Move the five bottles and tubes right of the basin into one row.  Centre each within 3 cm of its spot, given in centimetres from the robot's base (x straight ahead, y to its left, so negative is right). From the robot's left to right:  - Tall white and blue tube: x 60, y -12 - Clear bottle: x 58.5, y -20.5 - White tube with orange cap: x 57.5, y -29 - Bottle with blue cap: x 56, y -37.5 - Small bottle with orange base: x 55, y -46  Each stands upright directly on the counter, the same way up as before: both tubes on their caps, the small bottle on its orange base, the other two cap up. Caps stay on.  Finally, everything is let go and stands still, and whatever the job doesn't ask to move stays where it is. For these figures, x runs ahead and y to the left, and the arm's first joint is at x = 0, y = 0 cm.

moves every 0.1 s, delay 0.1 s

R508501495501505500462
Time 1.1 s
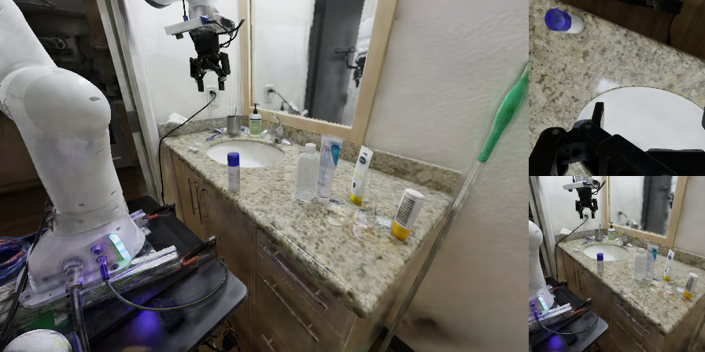C526 R457517425504599487414510550089e401433328

R516502490501510499462
R527504483502517498465
R535505478503521497476
R540505475503524497486
R541505474503525496500
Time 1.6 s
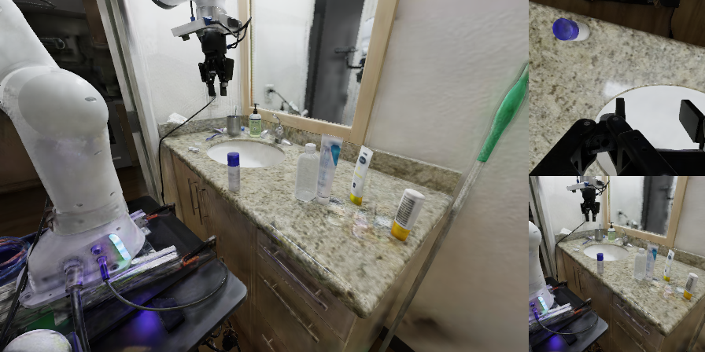C526 R466518420501599488425509565050e401433328

R541504473503525496500
R540504474503525495500
R540504474503526495500
R540505474503526496500
R540505474502526496500
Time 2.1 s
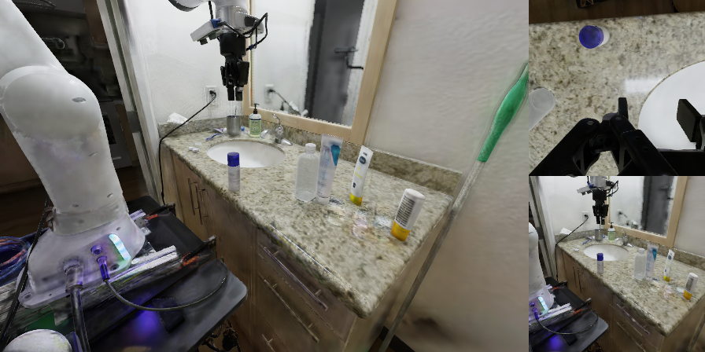C526 R481520411501600491449508586051e401433329

R540506474502526496500
R541506475502526497500
R541507476502525497500
R542507476502525497500
R543506477501526497500
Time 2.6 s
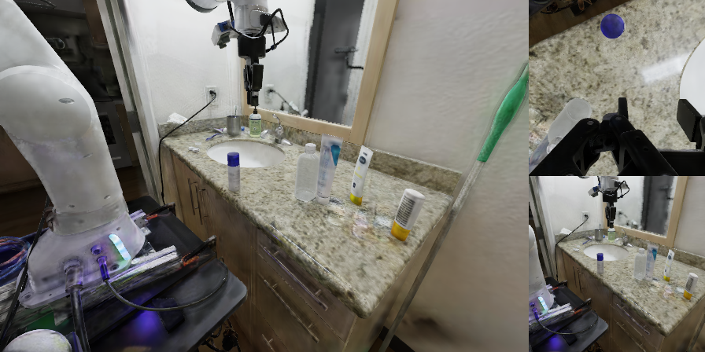C526 R495522401501600494479506597051e403432330

R544505477501526498500
R545504478501526498500
R546503478501526498500
R546504478501526498500
R546504478501526498500
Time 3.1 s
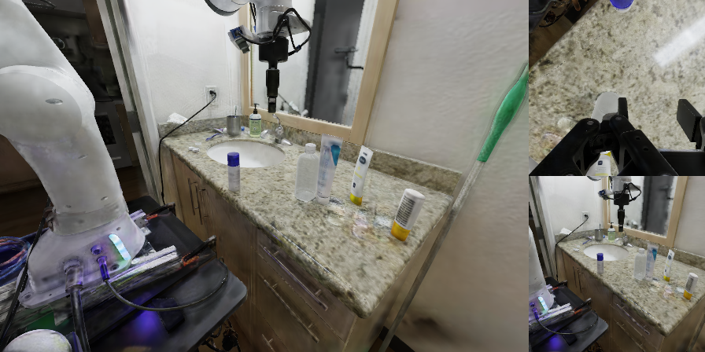C526 R509525391501600496511504599051e408432333

R546504478501526499500
R546504478501526499500
R547504479501526499500
R547504480501526499500
R547504480502526500500
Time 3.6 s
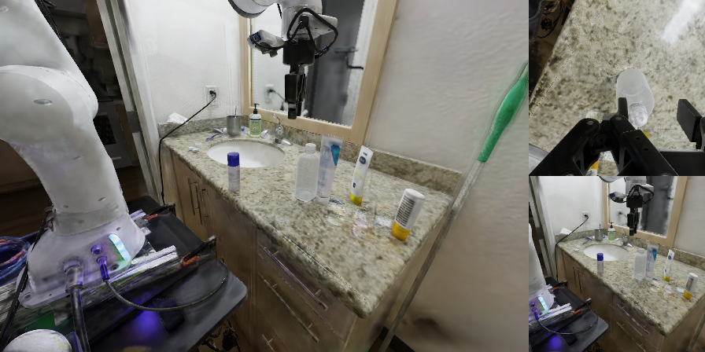C526 R524527382501600497541502591051e416432336

R544504482502524500500
R540503485502522500500
R534503489502519500500
R524501495502514500500
R521500497502511500500
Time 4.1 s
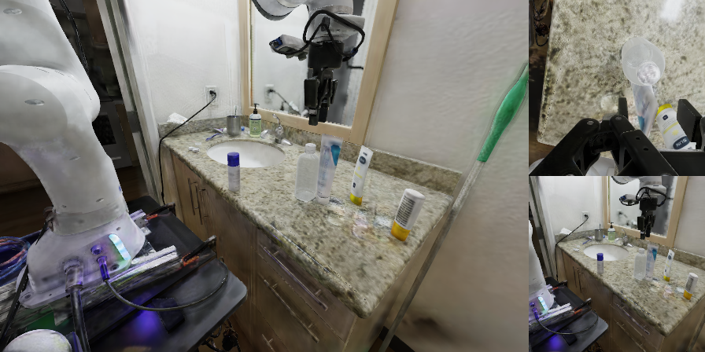C526 R536529374501600497563502578051e424433339

R518500498502510500500
R517499497503510500500
R516500497502509501500
R515500497502508501500
R514500498502508501500
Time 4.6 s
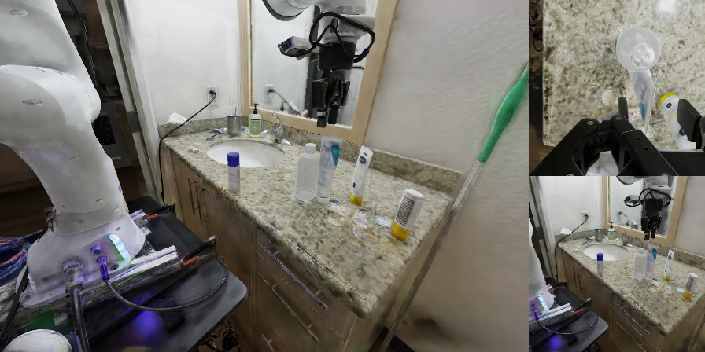C526 R541529372501600498570501572051e428434340

R513500498502507501500
R512499498502507501500
R510499499502505501500
R507498501502504501500
R505498502501503501500
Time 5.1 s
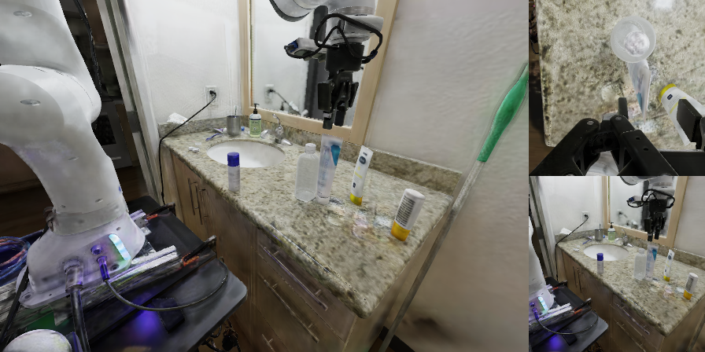C526 R544530370501600499573500568051e430434341

R503498503501503501500
R502498503
R502498503
R502498502
hold
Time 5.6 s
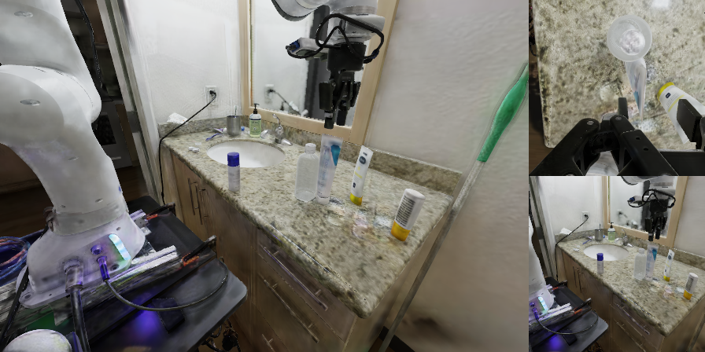C526 R545529371501600500575500566051e431435341

hold
hold
hold
hold
hold
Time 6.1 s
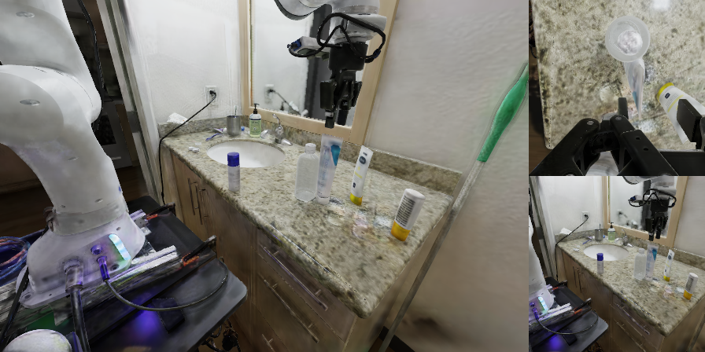C526 R545529371500600500575500566051e432435342

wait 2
R498512500
R498523499500502499500
R498532499
R499536499
R500533500
R501523500
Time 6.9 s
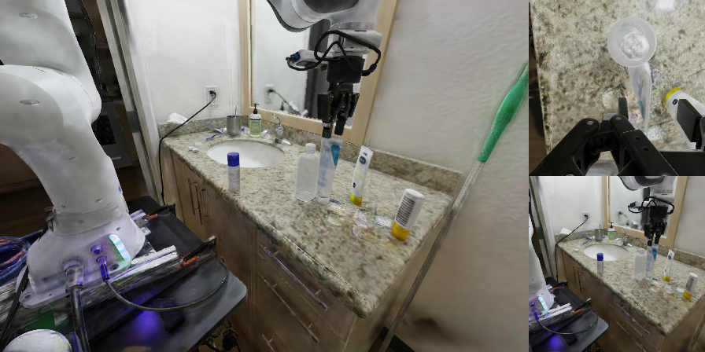C526 R544538371498600499576502565051e434436343

R501518500
R501515500
R501514500501500497500
R501514500
R501514501
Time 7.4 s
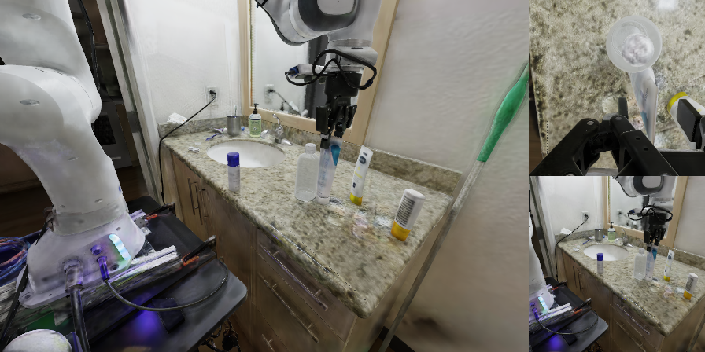C526 R544543371498600499576502564051e435436343

R501514501
R501514501
R501512501
R501509501
R501506501501499497500
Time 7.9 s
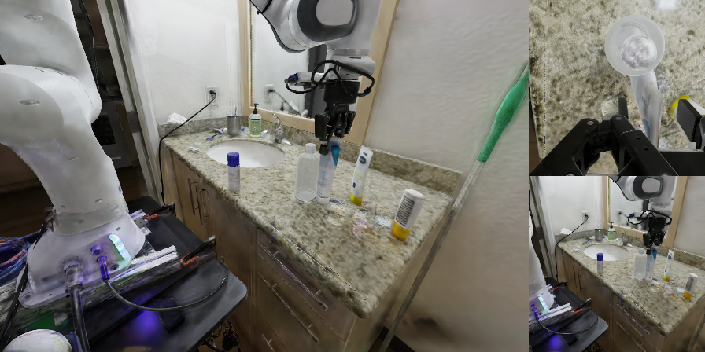C526 R544546371498600499577503564051e437437344

R501504501501499497500
R501503500501499497500
R500502500
hold
R498499500
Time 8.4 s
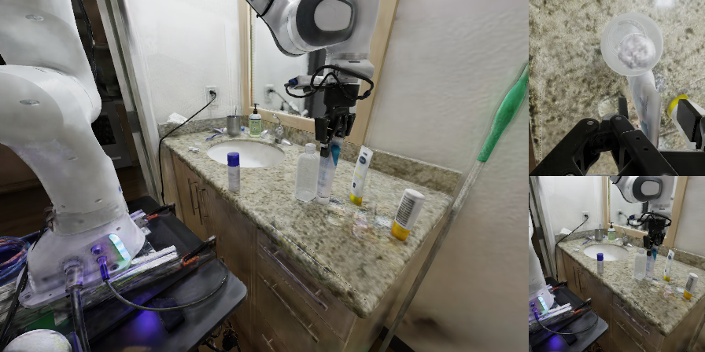C526 R545548371500600499577501564051e437437344

R498498500
R498497500
R498497500
R499498500
hold
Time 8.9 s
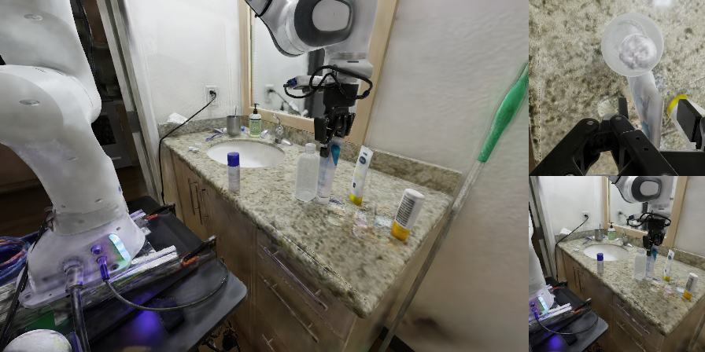C526 R545547371501600500577500564051e436436344

hold
hold
hold
R500501500500500501460
R500501500500500501460
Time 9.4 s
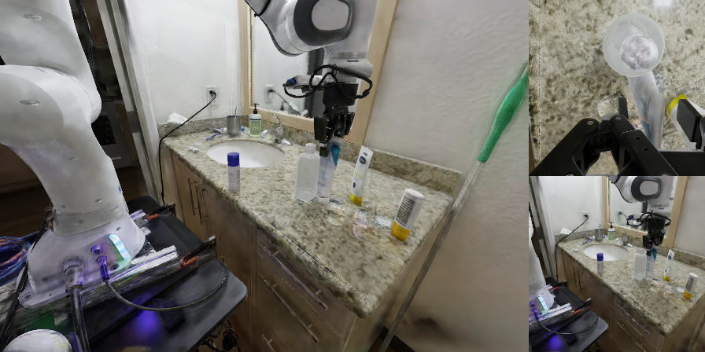C526 R544547371500600500576500565047e436436343

R500501500500500501460
R500501500500500501464
R500501500500500501474
R500501500500500501484
R500501500500500501489
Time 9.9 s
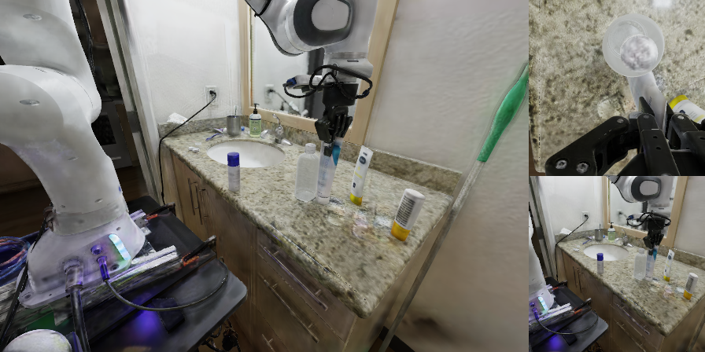C526 R544547371500600500576500565011e436436343

R500501500500500500489
R500501500500500500489
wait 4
R501494499
R502488499
R505478497
R507469496
R507471497
R505477499
R502484499
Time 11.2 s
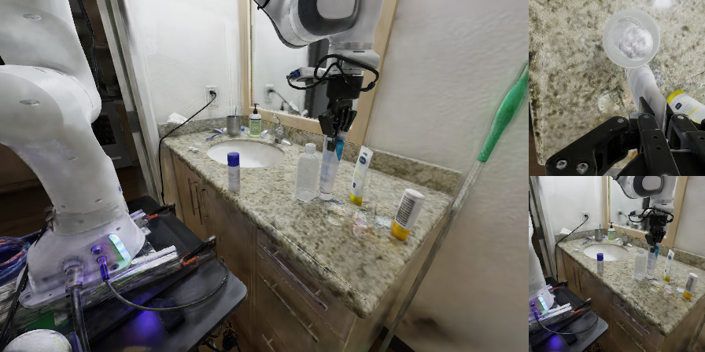C526 R546542370500600500576500565011e435436343

R501489500
R500490499
R501490500
R501491499
R500493499
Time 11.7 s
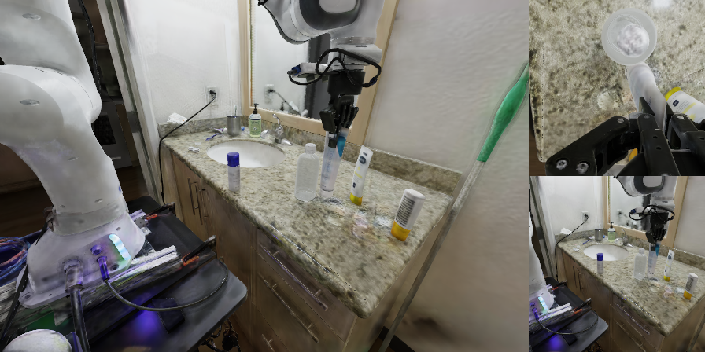C526 R546540370500600500576500565011e435436343

R500496499
hold
hold
R500502499
R500502499
R500502499
R500502499
R500502499
R500502499
R500502499
R500502499
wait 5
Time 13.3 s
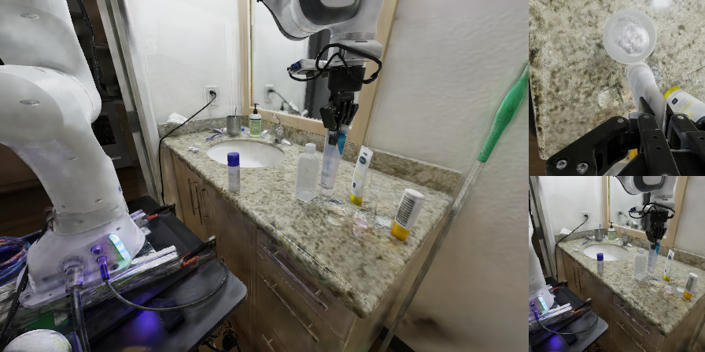C526 R546539370500600500576500565011e435436343

hold
R505500509500497500490
R510500518500493500490
R515499530500486500490
R520499540500482500490
R520499547500479500490
R519500550500478501490
R515500551500476501490
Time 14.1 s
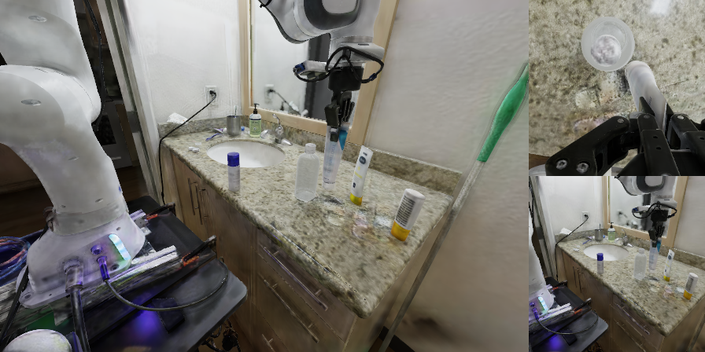C526 R550540382501600500560499580011e439438347

R512499551500475502490
R506498551500474502490
R501498551500474502490
R495498550500474501490
R491498549500474501490
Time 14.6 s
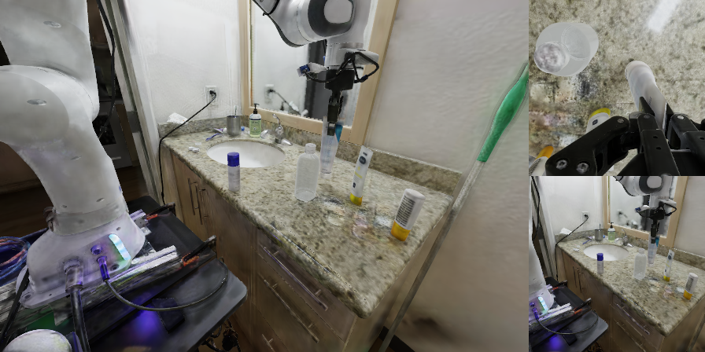C526 R551540400501600500532500595011e444441352

R485497546500474501490
R481497543500474501490
R477497540499475501490
R474497537499476501490
R480497526499483500490
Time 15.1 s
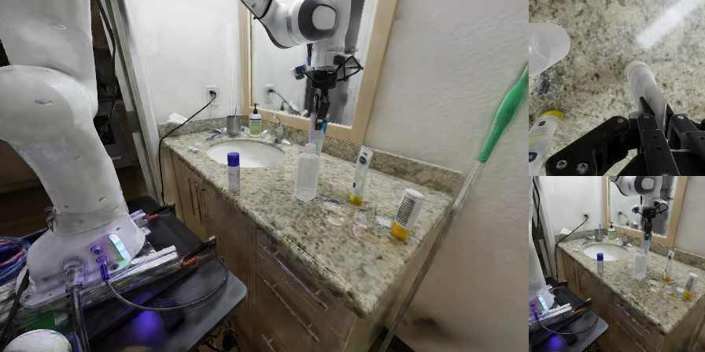C526 R543540416500600500501500600011e444442355

R480498522499485500490
R479500517500487500490
R478501516500487500490
R482500511500491500490
R487504506500494500490
